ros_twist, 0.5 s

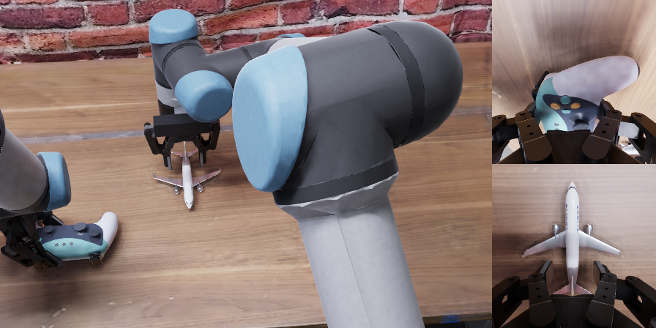R 641 113 38, 0 0 -100, -3 100 0, 50. L 462 333 37, 0 -50 -87, 100 1 0, 64. Camera -193 76 845, 71 -7 -70, -9 -100 0

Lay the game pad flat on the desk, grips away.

right_twist: {linear: {x: 0.001, y: -0.001, z: -0.010}, angular: {x: 0.00, y: 0.00, z: 0.00}}
right_gripper: {position: 0.050}
left_twist: {linear: {x: 0.001, y: 0.000, z: -0.004}, angular: {x: 0.00, y: 0.00, z: 0.00}}
left_gripper: {position: 0.024}
